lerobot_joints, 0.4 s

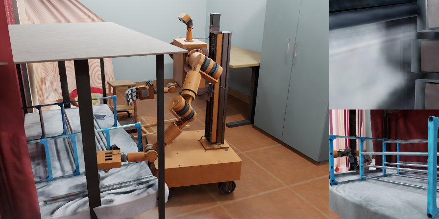R joints 54 -69 -85 -94 19 -27 90, 321 -323 217, -5 99 12, -59 -12 80, 114, tips -131 -31 146, -225 -161 109, -204 -194 105, -174 -219 94. L joints -122 -49 -23 41 112 -43 -10, 653 582 38, -10 -23 -97, 70 67 -23, 35, tips -135 62 127, -130 103 125, -106 129 125, -82 153 113. Torso joints 358. Base. Camera 591 2127 964, -17 -92 -34, -98 18 0
{"right_j1.pos": 54.5, "right_j2.pos": -68.9, "right_j3.pos": -85.1, "right_j4.pos": -93.9, "right_j5.pos": 19.0, "right_j6.pos": -27.4, "right_j7.pos": 89.8, "right_grip.pos": 100, "right_thumb_x.pos": -130.6, "right_thumb_y.pos": -30.9, "right_thumb_z.pos": 146.4, "right_index_x.pos": -225.3, "right_index_y.pos": -161.0, "right_index_z.pos": 109.4, "right_middle_x.pos": -203.7, "right_middle_y.pos": -194.1, "right_middle_z.pos": 105.2, "right_ring_x.pos": -174.3, "right_ring_y.pos": -219.1, "right_ring_z.pos": 94.0, "left_j1.pos": -122.5, "left_j2.pos": -49.0, "left_j3.pos": -23.1, "left_j4.pos": 40.7, "left_j5.pos": 111.7, "left_j6.pos": -42.8, "left_j7.pos": -10.2, "left_grip.pos": 29, "left_thumb_x.pos": -134.8, "left_thumb_y.pos": 61.6, "left_thumb_z.pos": 126.6, "left_index_x.pos": -130.3, "left_index_y.pos": 102.9, "left_index_z.pos": 125.1, "left_middle_x.pos": -105.6, "left_middle_y.pos": 128.6, "left_middle_z.pos": 124.8, "left_ring_x.pos": -81.5, "left_ring_y.pos": 152.8, "left_ring_z.pos": 112.8, "t1.pos": 358.1, "forward.pos": 0.0, "left.pos": 0.0, "turn_left.pos": 0.0}

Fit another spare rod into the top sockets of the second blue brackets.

{"right_j1.pos": 54.5, "right_j2.pos": -68.9, "right_j3.pos": -85.1, "right_j4.pos": -93.9, "right_j5.pos": 19.0, "right_j6.pos": -27.4, "right_j7.pos": 89.8, "right_grip.pos": 100, "right_thumb_x.pos": -131.2, "right_thumb_y.pos": -31.4, "right_thumb_z.pos": 146.0, "right_index_x.pos": -224.9, "right_index_y.pos": -160.8, "right_index_z.pos": 109.7, "right_middle_x.pos": -203.4, "right_middle_y.pos": -194.0, "right_middle_z.pos": 105.3, "right_ring_x.pos": -174.0, "right_ring_y.pos": -218.9, "right_ring_z.pos": 94.2, "left_j1.pos": -122.7, "left_j2.pos": -50.0, "left_j3.pos": -22.8, "left_j4.pos": 38.8, "left_j5.pos": 112.5, "left_j6.pos": -43.4, "left_j7.pos": -11.4, "left_grip.pos": 28, "left_thumb_x.pos": -135.1, "left_thumb_y.pos": 61.4, "left_thumb_z.pos": 126.8, "left_index_x.pos": -129.8, "left_index_y.pos": 102.4, "left_index_z.pos": 125.0, "left_middle_x.pos": -105.1, "left_middle_y.pos": 128.1, "left_middle_z.pos": 124.8, "left_ring_x.pos": -81.5, "left_ring_y.pos": 152.4, "left_ring_z.pos": 111.5, "t1.pos": 358.1, "forward.pos": 0.0, "left.pos": 0.0, "turn_left.pos": 0.0}
